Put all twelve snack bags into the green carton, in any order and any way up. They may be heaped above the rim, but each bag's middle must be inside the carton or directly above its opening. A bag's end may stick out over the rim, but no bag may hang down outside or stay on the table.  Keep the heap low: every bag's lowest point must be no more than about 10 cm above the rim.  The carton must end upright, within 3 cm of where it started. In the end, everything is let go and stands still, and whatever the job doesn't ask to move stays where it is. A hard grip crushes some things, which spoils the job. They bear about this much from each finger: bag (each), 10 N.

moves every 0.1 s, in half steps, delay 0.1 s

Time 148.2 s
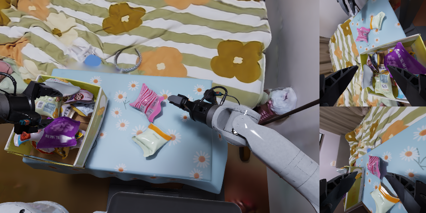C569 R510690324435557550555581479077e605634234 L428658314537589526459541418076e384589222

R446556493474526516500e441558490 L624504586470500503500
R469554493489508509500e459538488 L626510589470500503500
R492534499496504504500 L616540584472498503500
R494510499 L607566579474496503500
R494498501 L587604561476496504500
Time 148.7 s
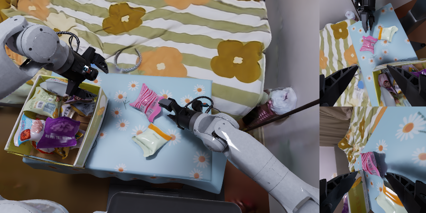C569 R503700323437559551546581463077e596644233 L460667336533594500459514410076e393594270

R494498501 L575622552480496502500
R494498501 L564630542482496502500
L560628540484496502500
L538606526488496503500e577540552
L517584512494498501500e550530527
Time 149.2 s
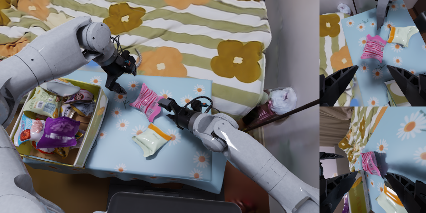C569 R503700323437559551546581463077e596644233 L475693345532594487460501408076e410601290

L501546506
L502520498
L504506500
L504506502
L504506502
L504506500
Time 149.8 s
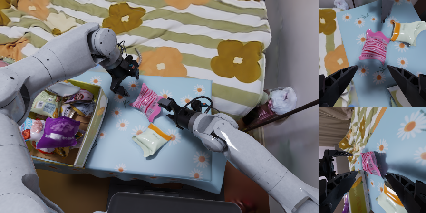C569 R503700323437558551546581463077e595644233 L474698346532594487461500408076e415604293

L504504498
hold
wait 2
R493520505 L504528498500500500494
R485542511 L508558497500500500494
R472550515 L509580491498500502487
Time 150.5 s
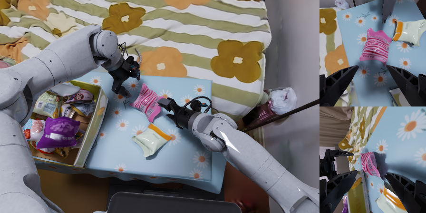C569 R501705325437558551545581463077e592646235 L476706346532594487461501408069e419608293

R466546523 L509588493498500502487
R470524523 L507568495498500500487
R476508520 L501546494500500500487
R487500513 L498522500500500500488
R494500503 L498508498500500500493
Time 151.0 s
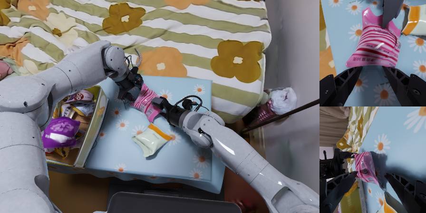C569 R495710329437558551545581463077e586649238 L478718345532594487460501408047e424614294

hold
hold
hold
hold
R498498502 L500500498
L504500496
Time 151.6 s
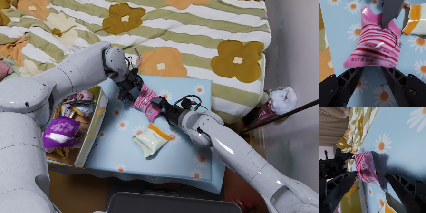C569 R495710329437559551545581463077e586649239 L478718344532594487461501408046e424615294

R496498502 L507500495
R496500502 L506500497
R496500504 L504500496
R495500506498502500500 L507500495
R496500504 L507498495
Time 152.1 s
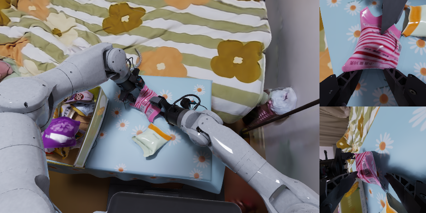C569 R494710329437559551545581463077e585649240 L479718343532594487461501408046e424615294

R496498504 L505498494
R498500504 L504500496
R497500506 L506500497498500502500
R497500506 L506500497
R498498504 L508498497
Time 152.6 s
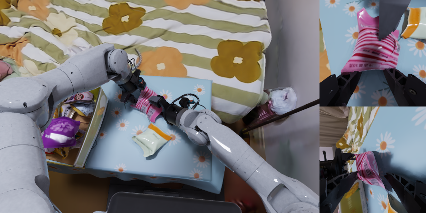C569 R493710330437559551545581462077e584650240 L480718342531594486461500408046e424615294

R496498504 L506498497
R496498504 L509498495
R496500504 L509498495
R498500504 L506498497
R496500504 L506498497
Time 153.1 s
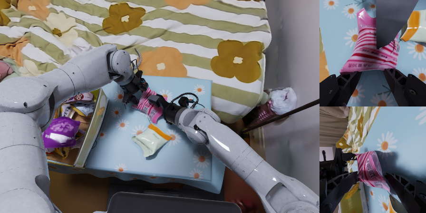C569 R493710331437559551545581462077e583650241 L482718341531594486461499408046e424615294

R496500504 L506498497
R496500504 L506498497
R496500504 L506498497
R496498504 L506498497
R496498504 L506498497
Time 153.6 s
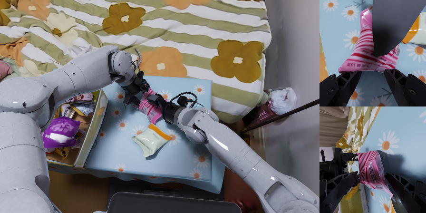C569 R492710331437559551545581462078e583650242 L483718340531594486461499408046e424615294

R495498506 L506498497
R495498506 L506498497
R498498504 L504498496
hold
hold
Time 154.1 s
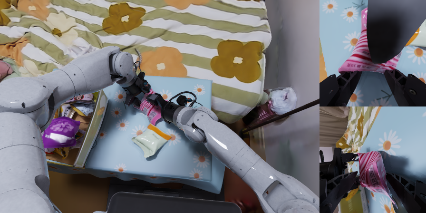C569 R491710332437559551545581462078e582650242 L484718339531594486461499408046e424615294

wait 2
R500498500500500498495
R500500500500500498495
R498498500502500500493
R498498500502500500493
R500500498500500500493
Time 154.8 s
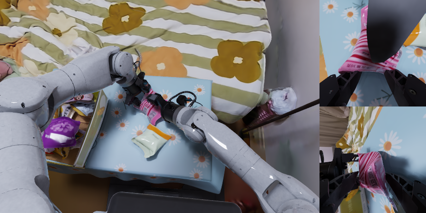C569 R491710332438559551546581463069e582650242 L484718340531594486461500408046e424614294

R500500498500500500493
R500500500500500500493
R500498500500500500493
R500498500500500500495
hold
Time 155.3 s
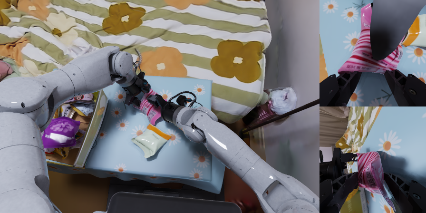C569 R491710332438559551546580462064e582650242 L484718340531594486461500408046e424614294

hold
hold
R500500500500500502507
hold
hold
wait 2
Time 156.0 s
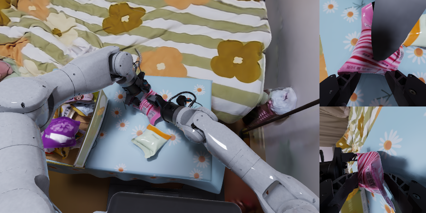C569 R491709332437559551545581462064e582650242 L484718339531594486461500408046e423614294

L487480507500502500533
L471460513500502500533
R504476502 L462442516500500498522
R504450502 L460436520500500498506
R500416502511492493500 L464426519
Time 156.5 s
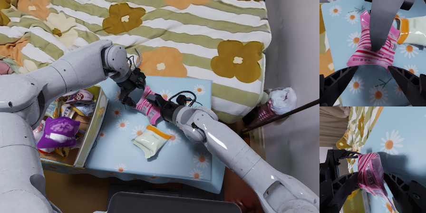C569 R490705332437559551545581462064e584649242 L478709341532594485460499408078e419609293

R500396502519484488500 L472422515500500498500
R496422504538470480500 L481420508498500496500
R491460505553458473500e519484514 L485420505499502494500
R490488497553456469500e515486512 L488420503501502494500
R490488499553460471500 L488420503501502494500
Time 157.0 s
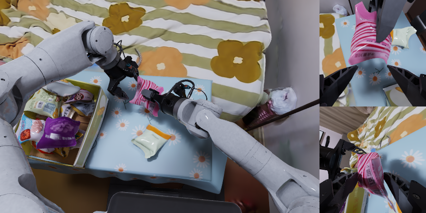C569 R488688333433552553564576508064e589645246 L474690341535592482458498409078e411601291

R492490499553462469500 L488420501499500494500
R492490499555462467500 L488420503498500496500
R492488499557462467500 L486420503500500496500e483456490
R492488501557464467500 L488418503501502494500e483452490
R492490501557468469500e507488513 L486428499498502496500
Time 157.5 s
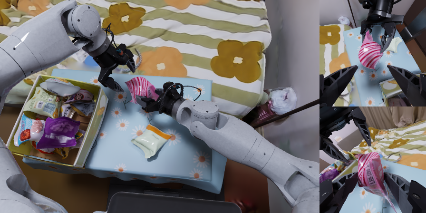C569 R484683333427542554567531567064e593640251 L472668339540589478456498410078e406593288

R494490501555470471500e505490509 L492438495498502496500
R496496500540478478500 L505494492
R500498502530484483500 L517542494
R504500502517492492500 L524570484
R506506503 L526572482e513512511
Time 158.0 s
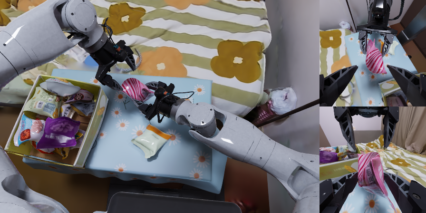C569 R482680333424536553557500582064e594637253 L475671337542588478455499411078e406592288

R506508503 L522564482e513508509
R504506502 L515556485
R504504500 L511540491
R504504500 L507528495
R504504500 L500514500
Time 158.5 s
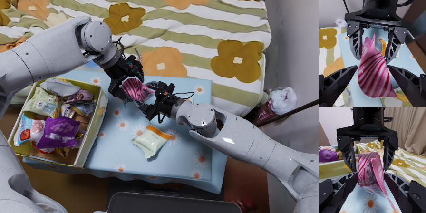C569 R483681333424537553557500582064e594637254 L480683334541588477455498411078e409595290

L498506502
L496502504
L495502506
L496502504
L496500504
hold
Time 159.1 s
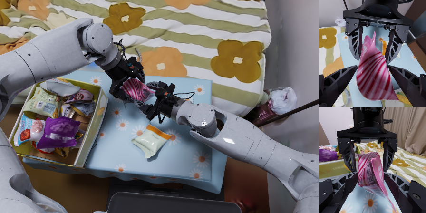C569 R483681333424537554558500582064e594637254 L480683334541588477455498411078e409595290

hold
L498500502500500500495
L498500500500500500495
L500500500500500500493
L500500500500500500493
L500500500500500498493
L500500500500500498493
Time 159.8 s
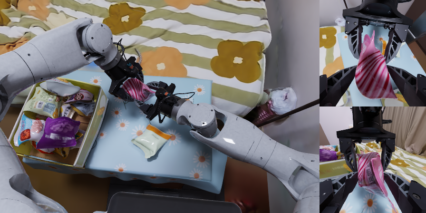C569 R483682333424537554558500582064e594637254 L480683334541588477455498411069e409595290

L500500500500500500494
L502498500500500500495
hold
hold
L502498500500500500507
hold
L500500500
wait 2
R498498500500500500516
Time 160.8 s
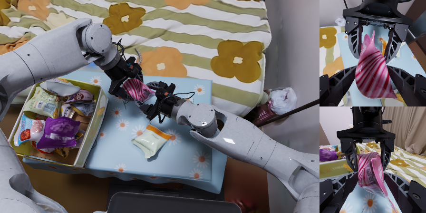C569 R483682333424537554558500582063e594637254 L480683334541588477456498410066e409595290

R498498500500500500516
R498498500500500500510
hold
hold
hold
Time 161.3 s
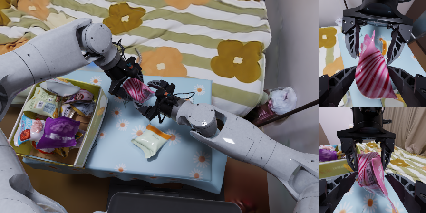C569 R483682333424537554558500582078e596636252 L480683334541588477455498411066e407594288

hold
R524488484 L473496513
R547476466 L445490525502498500500
R564478462 L417452526516490506500
R560478462 L404418515527486511500
R536488477 L399400504539480510500
R515498493 L398400496545478510500
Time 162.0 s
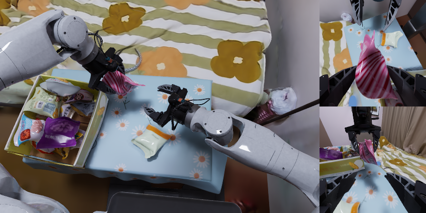C569 R494676325424537554558500582078e604631246 L456668338535594502465515407066e394590269

R504502498 L384426491555474511500
R504502500 L374450494565470510500
R504502500 L367478485569466509500
R504502500 L367492483572466505500
R504502498 L366504477564470500500
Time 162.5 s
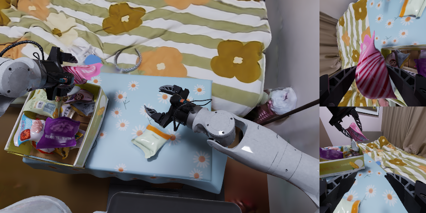C569 R494676325424537554558500582078e605630246 L421657339518573566486568428066e382593229

L360510476559474498500
L361516478546480498500e532520401
L361524478534482497500e524522438
L415540490518488498500
L463564492504494500500
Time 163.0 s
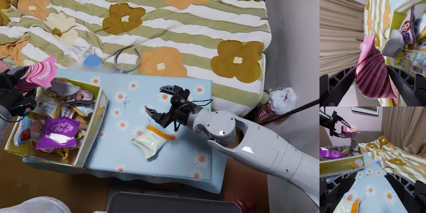C569 R495676325424537554558500582078e605630246 L393660336508547588496588453066e385596206

L496540498
L496518496
hold
hold
hold
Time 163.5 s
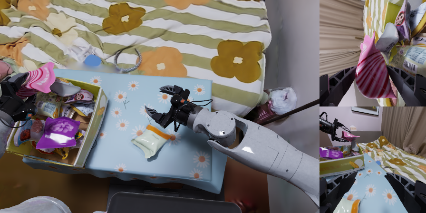C569 R495676325424537554558500582078e605630245 L393665335508547588496588454066e385597208

hold
L498502500
L498506500
L498508500
L500510500
L500510500
L500510500
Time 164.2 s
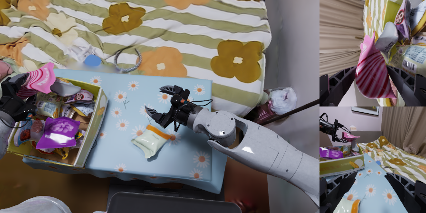C569 R495676325424537554558500582078e605630245 L392667336508546588496589454066e385597209

L498510498
L500510498
L500512498
L500512498
L500500500
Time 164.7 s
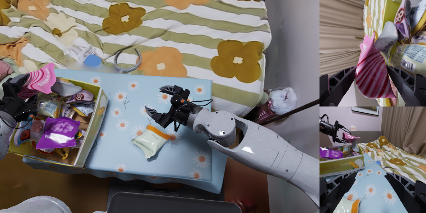C569 R495676325424537554558500582078e605630245 L392668336508546589496589454066e384597209

L500500500
hold
hold
hold
L505472490496506502500
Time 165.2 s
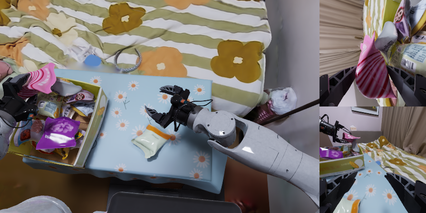C569 R495676325424537554558500582078e605630245 L392668336508546588495589454066e385597208

L510442485491512505500
L516392477487522509500
L523364472483528512500
L537386445480542516500
L558426417476554516500
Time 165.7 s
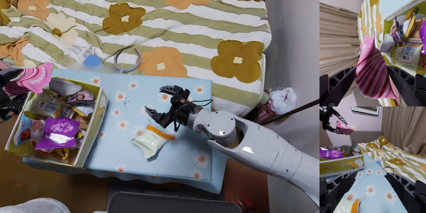C569 R495676325424537554558500582078e605630245 L399647327524561575476579443066e387593201

L548516420477552512500
L540586438481550508500
L529630449482540500500
L522636462486532497500
L512610477492518497500
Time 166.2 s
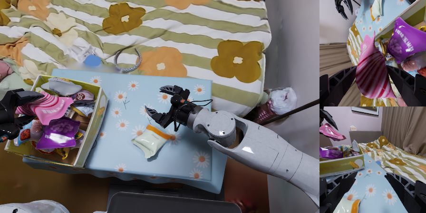C569 R495676325424537554558500582078e605630245 L409666311546573550448568448066e387591202

L505582490496506498500
L500540498
L500514498
hold
hold
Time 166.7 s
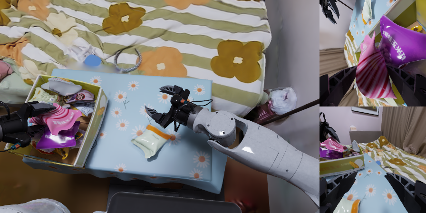C569 R495676325424537554558500582078e605630245 L410676310548574547448568448066e385593208

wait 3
L500502500
L500506500
L500508500
L500508502
L500508500
L500508500
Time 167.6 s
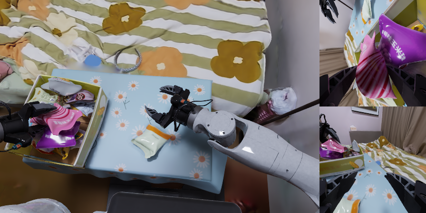C569 R495676325424537554558500582078e605630245 L410677310548574547448568448066e384593208

L500510500
L500506500e497488508
L500506498500500502500e497488506
L498508498
L500510498
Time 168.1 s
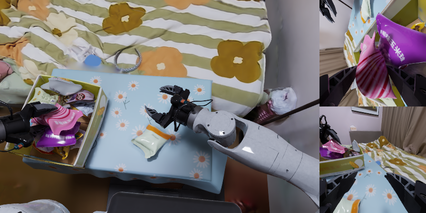C569 R495676325424537554558500582078e605630245 L410679311548574548447568449066e384592210

L500512496
L500512496
L500500500
L500500500
hold
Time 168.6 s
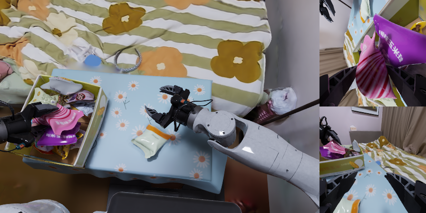C569 R495676325424537554558500582078e605630246 L410680311548574548447567448066e384592210

hold
hold
hold
R505502492482496498500 L500502498500500500514
R508502485464490499500 L500502498500500500513
R515494485446484499500 L485478485500500500509
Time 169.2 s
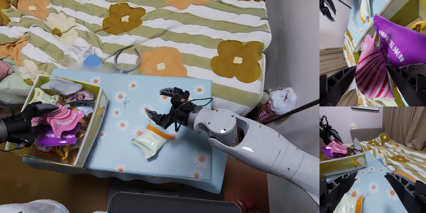C569 R495677322422544545554512583078e605629248 L410680311548574548447568449076e384592208

R522496480430480497500 L471458469
R528504485424480497500 L463414468494490495500
R520516484422480496500e459500566 L468380475491482493500
R518538482420480494500e442502581 L510378485479466488500e522422462
R514550479420480496500 L552394485466450481500e523412474
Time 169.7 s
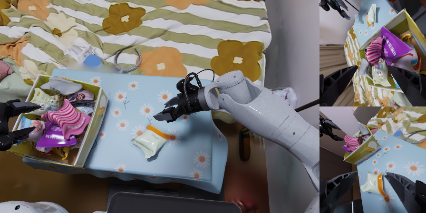C569 R502683311421558481539572558078e596625263 L406656304545575548467564430078e388585200

R518560480422478492500 L602442482458442476500
R518564480425478491500 L628482484458438476500
R513564493455488490500 L646516502460442476500
R508568503479494490500e405502545 L646530524462442476500
R502538502492498495500e445498525 L643558536468448479500
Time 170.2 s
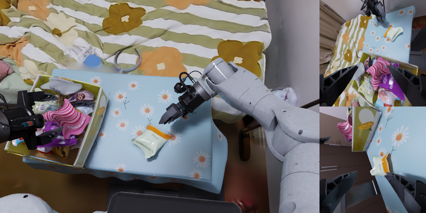C569 R505698307427545449537589526078e578624279 L437656307536583543528535410078e387580210

R500516500 L637580541474452481500
L621598512477462484500
L604604486479466488500
L595610453477466488500
Re489486511 L593614431479466488500
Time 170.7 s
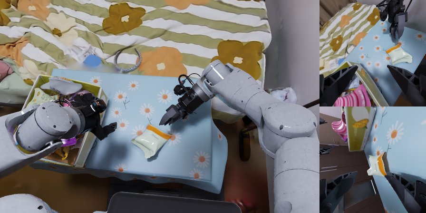C569 R505699307427545449537589526078e573623282 L465681307532585541564513424078e382594243

Re489484513 L586612400479466490500
L580608377479466490500
L550590378484480494500
R496498500 L517576387490494499500e524550524
L498542436494496499500
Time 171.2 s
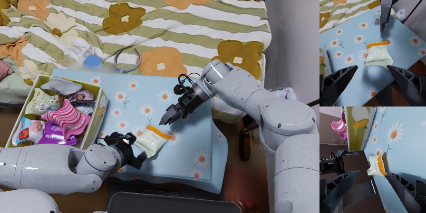C569 R505699307428546448538589526078e573622283 L478703282529588538578501438078e388608260

Re491492507 L497516472
Re491492507
hold
hold
hold
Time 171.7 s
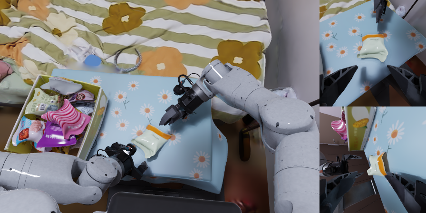C569 R505699307428546448538589526078e572622283 L478703281529588537578500438078e390610262

R492518497 L500522504502502500494
R487536491500500502500 L501544508502502500494
R482548482 L502558504500502502487
R482552480498504500500 L501562506500502500487
R482534482 L502548502498502500487
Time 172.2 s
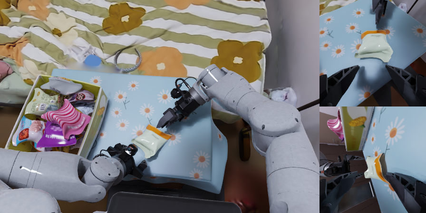C569 R501707304427546449537589526078e567625283 L479715282530588537578501437062e392614264

R483516484 L500532502498500502487
R489502491 L504514500500500500487
R496500496 L502504502502500500491
L500500502500500500495
R506502501
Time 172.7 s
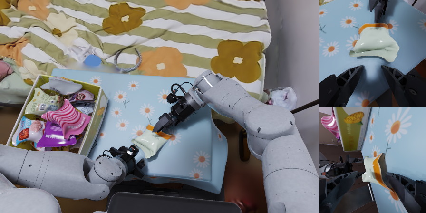C569 R498708303427545449537589526078e566627282 L479718282529588537578501437046e394616265

R506502501
R506502501
R504502500
hold
hold
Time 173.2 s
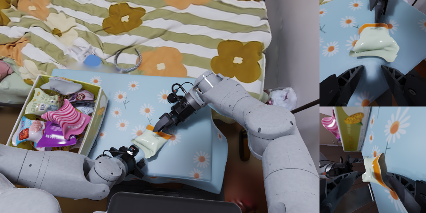C569 R499709303427545449537589526078e566627281 L479718282529588537578501437046e394616266

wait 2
R498500498 L504500500
R496500498 L506500503
R492498495 L508500505
R492498495 L506500505
R492498495 L508500505
R492498495 L508500505
